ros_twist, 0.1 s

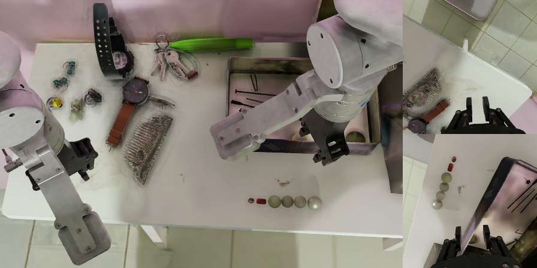R 377 -130 85, 1 0 -100, 91 41 1, 34. L 330 197 73, 0 0 -100, -54 84 0, 17. Camera 138 -6 708, 37 4 -93, 2 -100 -4

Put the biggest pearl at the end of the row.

right_twist: {linear: {x: 0.081, y: 0.013, z: -0.020}, angular: {x: 0.05, y: -0.03, z: 0.08}}
right_gripper: {position: 0.034}
left_twist: {linear: {x: 0.000, y: 0.000, z: 0.000}, angular: {x: 0.00, y: 0.00, z: 0.00}}
left_gripper: {position: 0.017}
